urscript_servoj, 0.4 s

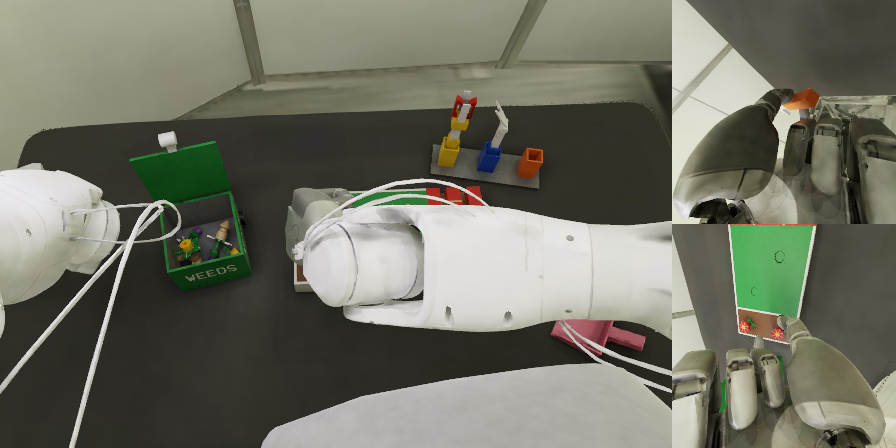R joints 94 -12 -17 90 -125 42 -12, 476 57 130, 45 -37 -81, -66 -75 -2, 37, tips -52 -67 199, -48 -112 199, -28 -73 100, -8 -77 94, 10 -85 84. L joints 121 -21 -93 79 40 -42 -22, 541 477 120, 42 7 -90, -19 98 -1, 16, tips -46 80 192, -46 105 190, -28 77 99, -7 79 94, 11 86 83. Camera 174 71 766, 45 -2 -89, -4 -100 0
servoj([1.6331, -0.2054, -0.2949, 1.5646, -2.1786, 0.7276, -0.2078]) # right
rq_move(156) # right
set_thumb([-0.052, -0.067, 0.199]) # right
set_index([-0.048, -0.112, 0.199]) # right
set_middle([-0.028, -0.073, 0.100]) # right
set_ring([-0.008, -0.077, 0.094]) # right
set_little([0.010, -0.085, 0.084]) # right
servoj([2.1203, -0.3655, -1.6296, 1.3720, 0.7012, -0.7415, -0.3816]) # left
rq_move(212) # left
set_thumb([-0.046, 0.080, 0.192]) # left
set_index([-0.046, 0.105, 0.190]) # left
set_middle([-0.028, 0.077, 0.099]) # left
set_ring([-0.007, 0.079, 0.094]) # left
set_little([0.011, 0.086, 0.083]) # left

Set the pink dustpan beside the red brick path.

servoj([1.7019, -0.2640, -0.4003, 1.5849, -2.0623, 0.6780, -0.2011]) # right
rq_move(149) # right
set_index([-0.048, -0.111, 0.198]) # right
rq_move(255) # left
